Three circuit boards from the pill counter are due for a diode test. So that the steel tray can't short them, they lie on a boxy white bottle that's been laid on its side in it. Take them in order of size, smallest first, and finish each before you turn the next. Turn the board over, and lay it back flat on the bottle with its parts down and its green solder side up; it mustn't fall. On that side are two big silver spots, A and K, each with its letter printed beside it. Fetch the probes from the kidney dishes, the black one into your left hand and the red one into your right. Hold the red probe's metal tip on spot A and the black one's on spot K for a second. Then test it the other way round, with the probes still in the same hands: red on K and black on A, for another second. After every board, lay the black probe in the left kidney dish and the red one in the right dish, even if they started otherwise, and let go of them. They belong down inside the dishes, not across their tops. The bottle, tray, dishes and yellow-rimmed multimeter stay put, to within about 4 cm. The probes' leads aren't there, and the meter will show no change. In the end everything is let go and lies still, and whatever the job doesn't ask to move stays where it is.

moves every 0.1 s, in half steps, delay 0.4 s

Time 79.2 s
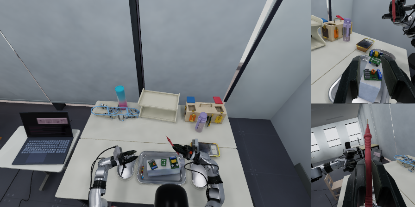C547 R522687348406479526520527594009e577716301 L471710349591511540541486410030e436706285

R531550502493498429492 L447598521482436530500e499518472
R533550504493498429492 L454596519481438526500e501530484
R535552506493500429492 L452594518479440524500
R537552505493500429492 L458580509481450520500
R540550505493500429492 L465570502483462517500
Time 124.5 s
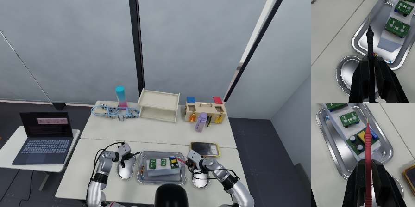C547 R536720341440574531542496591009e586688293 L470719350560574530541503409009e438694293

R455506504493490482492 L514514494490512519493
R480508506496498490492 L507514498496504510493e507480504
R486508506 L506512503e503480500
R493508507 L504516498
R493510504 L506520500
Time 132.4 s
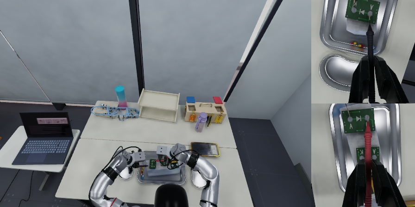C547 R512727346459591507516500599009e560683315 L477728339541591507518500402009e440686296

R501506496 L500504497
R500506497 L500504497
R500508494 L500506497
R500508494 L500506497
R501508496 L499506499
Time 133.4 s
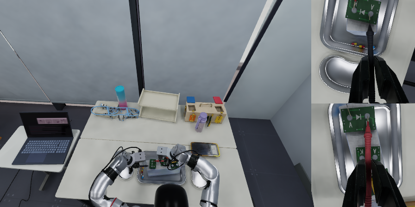C547 R513728346458591507516499599009e560684315 L478728339541591508518500402009e440686296

R501504499
R501504499
R501504499
R501504499
hold
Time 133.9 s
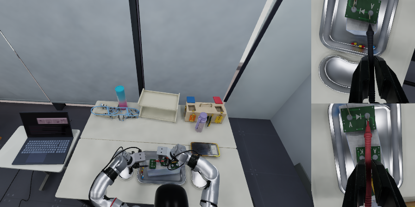C547 R513728346458591507517500599009e561684314 L477729339541591508518500402009e440686296

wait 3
R520480497503506506492 L492478506501494493493
R540458496505514513492 L481458515504488487493
R585460493510528527492 L458458535514470471493
R613468492519536538492 L443468554523458458493
R630478486525542543492 L436482558527448454493
R616472486529540545492 L442484561529446456493
R600482491532548539492 L449494553529442464493
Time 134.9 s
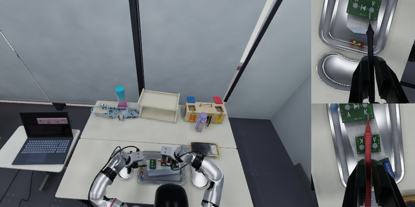C547 R522726345455588512527501596009e570684308 L474726340546588510525498403009e439686294

R590492498532556533492 L453506549526436473493
R565508499527562523492 L461524535521430484493
R552518503524566515492 L472538526517430488493
R542536499519570510492 L476544519513430493493
R544546498513574507492 L475546518510430496493
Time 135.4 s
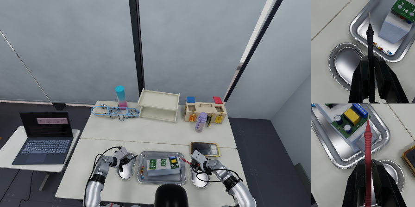C547 R555730340448573545566502575009e592687284 L460730350555570545564498424009e436687286

R540548499507568504492 L476548513501440501493
R535550498503560503492 L482552510493452504493
R523556500496546499492 L487552507486466506493
R516560501489536497492 L487554502483476506493
R511554505491522497492 L487548502489486506493
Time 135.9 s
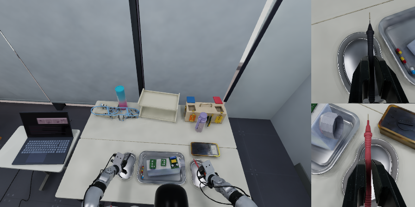C547 R566741339476565572595501531009e593686275 L454743353528566570593499465009e435688283

R516550504496512496492e502548507 L485538507499490504493
R513538504501506496492e500542500 L486530506503494503493e500532503
R509520517510502496492 L486524509504496504493e499530499
R508508521511500497492 L489506517510498504493
R507512513508500497492 L492500520510498504493
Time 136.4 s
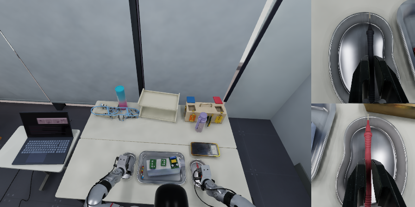C547 R568757337493572569600503507009e594695279 L455756352516574565598497479009e436695288

R506504508506500497492 L490498513507498504492
R502498507 L492496509
R503498503 L490496504
R503498503 L490496504
R503496503 L492496503
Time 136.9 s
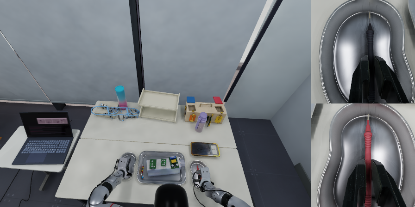C547 R568762338495570571600501506009e594701279 L454762353516573567598497480009e436700288

R503496503 L492496503
L493496502
R503498503 L494496503
L496496502
L497496503
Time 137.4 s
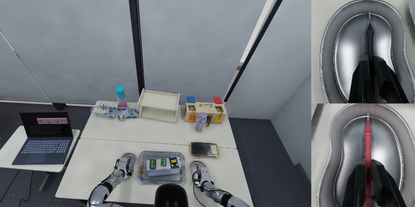C547 R568762339495570571600501507009e594701279 L454762353515573567598498480009e436700288

hold
hold
hold
R500494500500500500528 L501494501501500499540
R500490500500500500528 L501490501501500499540
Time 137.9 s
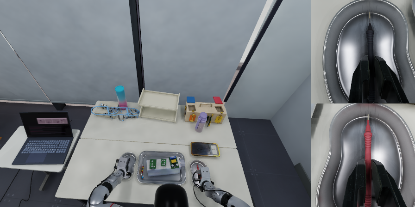C547 R569762339495570572600500507009e594700279 L453762353514573567598499481009e436699288

R499460499501496501519 L503458500503508497540
R496432502506490503500 L507430501504516496537
R503406503517472511500 L530404498507540493523
R507396501526456519500 L555398492507560490509
R516394504536448523500 L566402489507572493500
R516398507542442523500 L569408486507576493500
R524402507544442523500 L582418484506576497500
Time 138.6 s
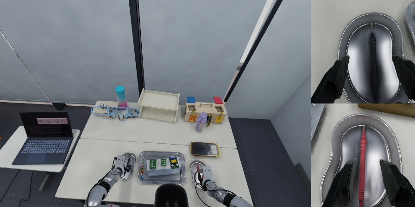C547 R570752339490567574599500514035e594694276 L453750354520570568596499472073e435694286

R533402501543442522500 L587422487504574501500
R535408501540448519500 L616446486499568507500
R537412502537454519500 L631470485493560513500
R533426504531466513500 L642494481490548519500
R530438504526476511500 L645506481489542523500
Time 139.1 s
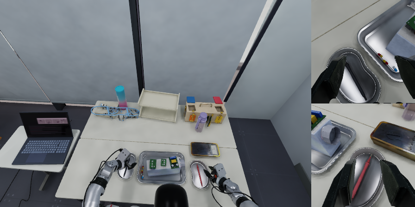C547 R574730338446539574582507556035e593684272 L471728352559564549565499424074e437689288

R520462502514488505500 L633514483489534523500e578518595
R514476505507498504500 L616516486489528523500e588512584
R509486505 L585508495495520517500
R506488506504502504500 L564500500496516513500
R506488506506502503500 L531504499497508509500
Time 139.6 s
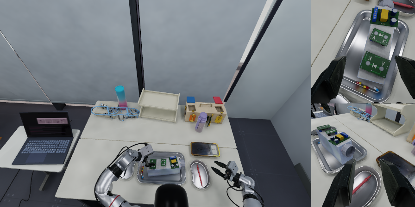C547 R579718338424519562563502578035e594689274 L504725348565573518527500404074e446691305

R506488506506504503500 L514502500
R504490504
R503494503 L504498498
L506498497
L506496497
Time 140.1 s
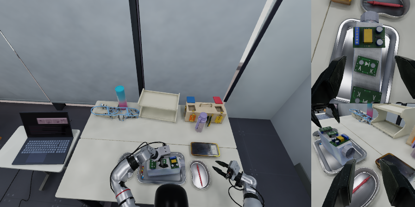C547 R580717338424518562563502578035e594690275 L517726348560579509517498402074e459692315

L504496498
L504498498
hold
hold
hold
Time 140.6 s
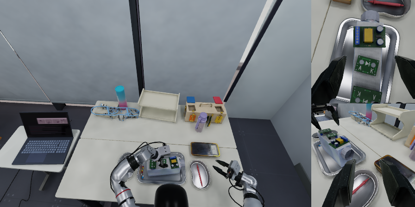C547 R580716338424517562563501577035e594690275 L517726348560580510517499402074e459692315

hold
L517522502
L534544508
L536550509
L524542512
L520532511
L520530508
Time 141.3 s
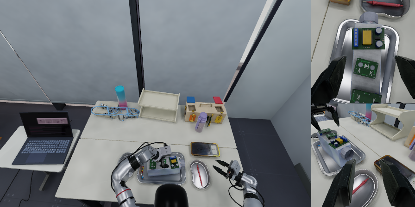C547 R580716338424517563564501577035e594690275 L521729347560579508515498401074e461693316

L510520507
L502510504
L499504501
hold
hold
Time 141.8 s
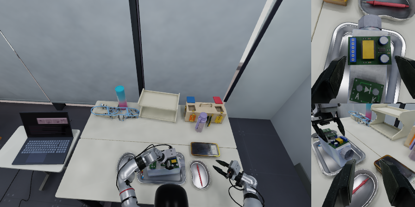C547 R580716338424517563564501577035e594690275 L526736349560580509516499401074e466698318

hold
hold
hold
hold
R500500500500500500540 L500500500499500499472
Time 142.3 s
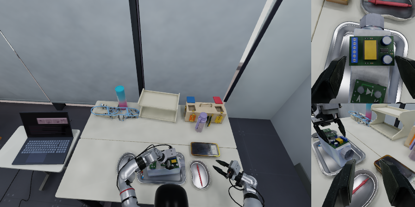C547 R580716338424517563564501577035e594690275 L526737349560580509517499401074e466699318

R500500500500500500540 L500500500500500500472
R500500500500500500531 L499500501500500500484
R500500500500500500513 L499500501500500500489
L499500501500500500489
L499500501500500500489
hold
